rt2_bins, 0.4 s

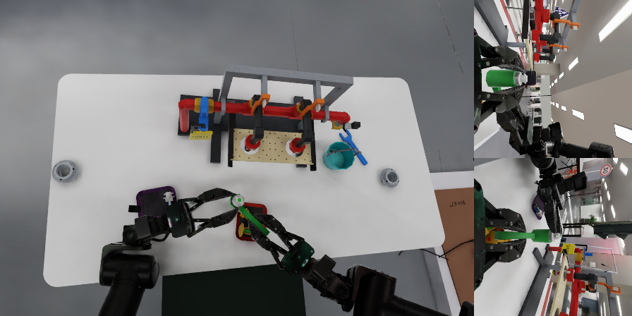R 330 22 94, 71 66 -25, 69 -73 0, 14. L 375 75 144, 22 -94 26, -97 -23 0, 29. Camera 306 191 850, 24 -17 -95, -7 -98 16

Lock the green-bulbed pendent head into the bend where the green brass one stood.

0 128 128 128 128 128 128 255 128 128 128 130 128 128 146
